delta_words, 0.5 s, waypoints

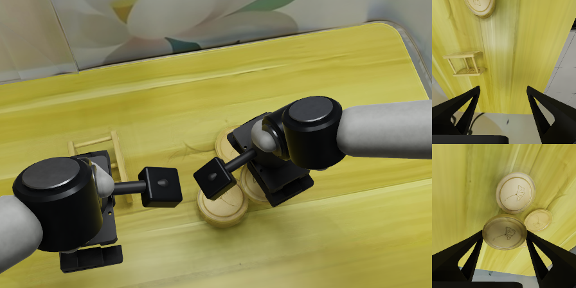R 74 791 378, 0 100 2, -50 -2 87, 78. L -151 695 264, -3 100 4, 20 4 -98, 89. Camera 868, 0 88 48, 100 0 0

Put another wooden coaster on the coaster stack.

R left 56 down 18 near 10 tipnear 1 ccw 6 close 17
